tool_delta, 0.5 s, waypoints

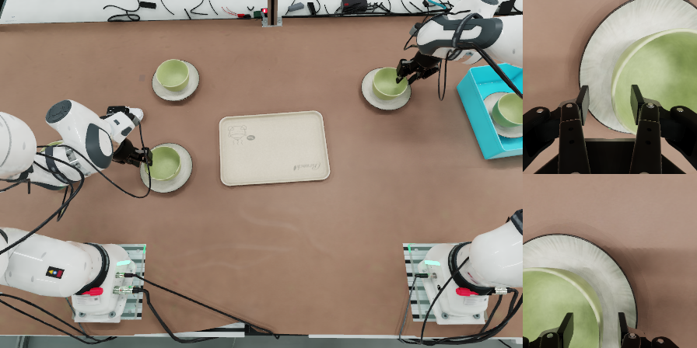R 493 970 681, -19 98 0, 98 19 -1, 45. L -416 965 369, 19 98 0, 98 -19 0, 45. Camera 1038, -2 95 32, 100 2 0

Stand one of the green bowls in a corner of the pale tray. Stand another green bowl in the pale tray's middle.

R493501510500500500499 L503502515500499500499
